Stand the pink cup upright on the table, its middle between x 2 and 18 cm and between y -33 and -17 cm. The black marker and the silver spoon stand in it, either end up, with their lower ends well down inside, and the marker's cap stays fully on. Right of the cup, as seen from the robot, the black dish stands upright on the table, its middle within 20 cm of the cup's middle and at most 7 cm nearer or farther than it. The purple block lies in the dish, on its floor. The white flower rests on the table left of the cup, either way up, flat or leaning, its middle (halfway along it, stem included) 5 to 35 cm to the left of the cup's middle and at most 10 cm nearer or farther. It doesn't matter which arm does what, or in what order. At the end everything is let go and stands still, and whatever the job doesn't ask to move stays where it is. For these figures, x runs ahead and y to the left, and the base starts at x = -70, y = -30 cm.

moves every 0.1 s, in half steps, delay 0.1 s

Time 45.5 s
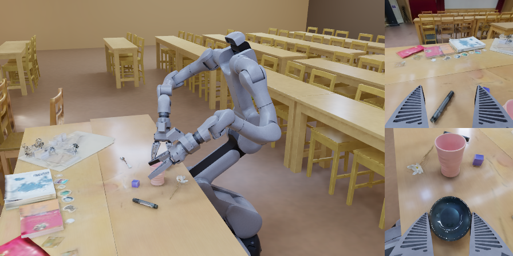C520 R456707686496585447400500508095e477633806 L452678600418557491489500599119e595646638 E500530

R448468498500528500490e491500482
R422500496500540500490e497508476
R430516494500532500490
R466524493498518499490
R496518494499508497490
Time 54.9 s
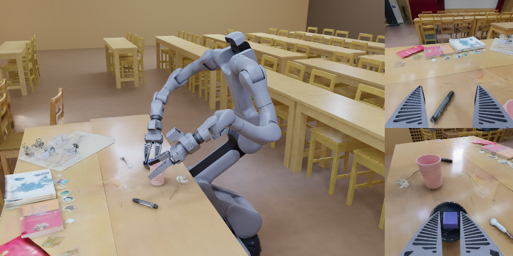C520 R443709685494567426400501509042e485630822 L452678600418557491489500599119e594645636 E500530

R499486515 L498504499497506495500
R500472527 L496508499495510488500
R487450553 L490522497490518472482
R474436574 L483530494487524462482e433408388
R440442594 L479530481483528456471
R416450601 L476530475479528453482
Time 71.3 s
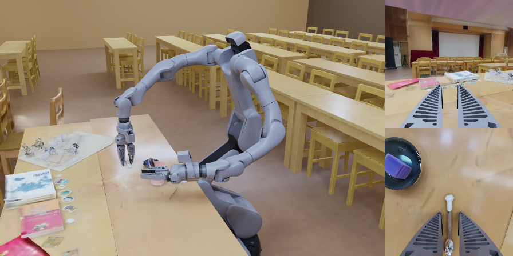C520 R410716696500600500414500448018e463607757 L444680597400504498498500600035e598645639 E500530

R497502501500500500482
R497502501500500500494
R498502499500500500494
R500502500500500500494
R503490499496500499494
R502476501494502498494
R515452501487504494494
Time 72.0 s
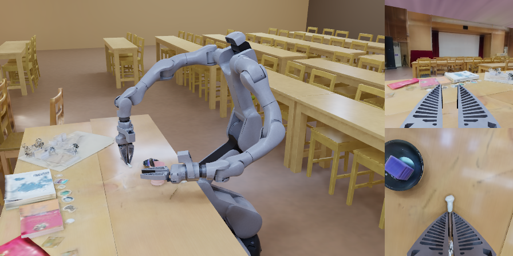C520 R410715697501600498414500449006e461604763 L444680597400504498498500600035e598645639 E500530

R532434500482506492494
R556432508473508491494
R577436510468508489494
R599438505461510485494
R610436492453512483494
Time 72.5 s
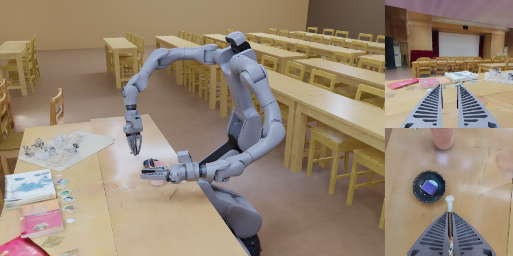C520 R428699695509596473411496454006e457596789 L444680597400504498498500600035e598645639 E500530

R608434472450514479494
R606432453447512476494
R594430430446512478494
R589428420446512478494e548562566
R575428407446512478494e542570539
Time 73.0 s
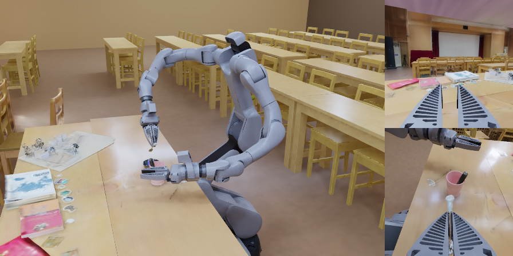C520 R452679679519570431406492467006e464602813 L444680597400504498498500600035e598645639 E500530

R570440401447512474494
R545442386449510477494
R524442375452510480494
R507456380459508483494
R500468391463506484494
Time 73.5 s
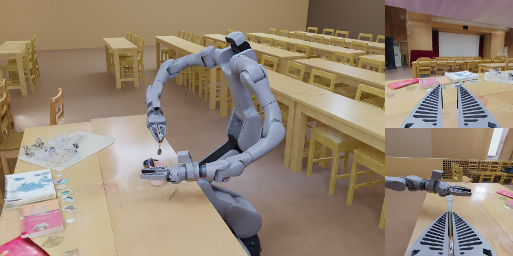C520 R460665652520532407402498478006e470618812 L444680597400504498498500600035e598645639 E500530

R498492423473506487494e522574440
R503510451480504491494e527562456
R511518480491500495494
R509506492
R505500497
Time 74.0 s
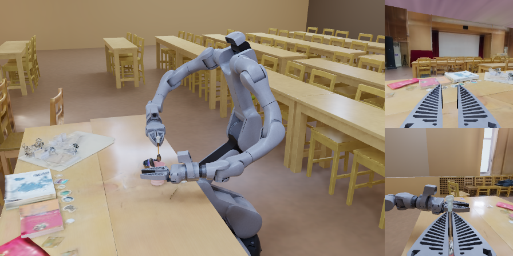C520 R459664641518517403402501482006e473630802 L444680597400504498498500600035e598645639 E500530

hold
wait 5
R498514499
R500528500
R502558501
R506580500
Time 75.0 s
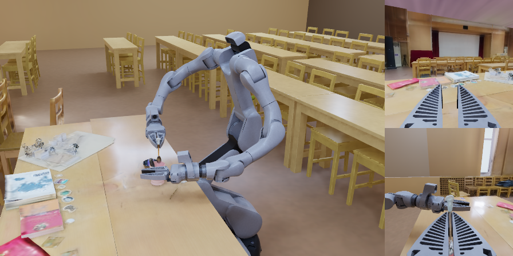C520 R459669641519517403402500481006e475633800 L444680597400504498498500600035e598645639 E500530

R509584499
R511578499
R509560499
R508544501
R506528500
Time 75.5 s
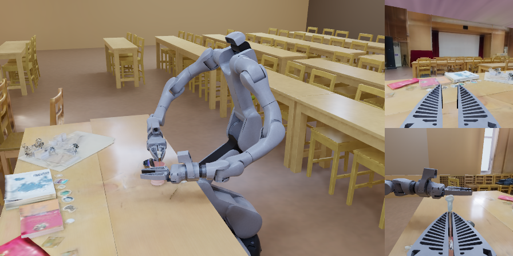C520 R460685641518517403402501481006e480639794 L444680597400504498498500600035e598645639 E500530

R504524499
R504514499500500500519
R504506501500500500519e509510499
R502504501500500500516
R504508501
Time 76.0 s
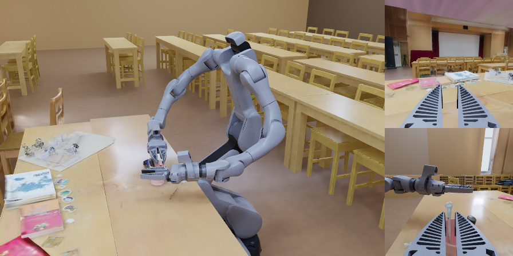C520 R461687641519516403402500481023e481641793 L444680597400504498498500600035e598645639 E500530

R502508501
R500506500
R500504500
R497496516
R493490529
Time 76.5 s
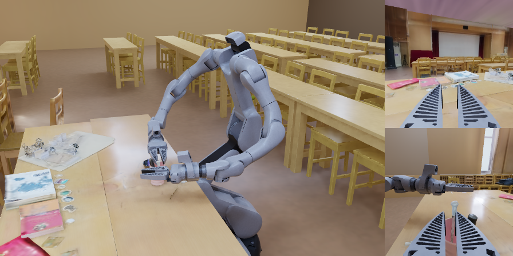C520 R461688641519517403402500481023e482641794 L444680597400504498498500600035e598645639 E500530

R484480556
R482470576
R477468585
R477468583
R480474563
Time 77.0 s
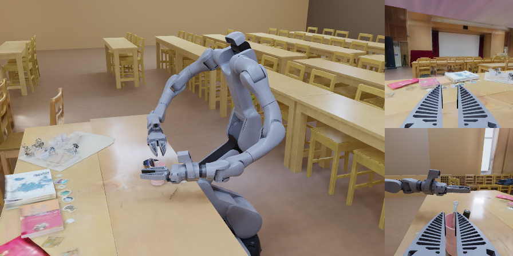C520 R458682658519517403402501481023e481636807 L444680597400504498498500600035e598645639 E500530

R484478543
R489484520
R494488506
R496490501
R496490499
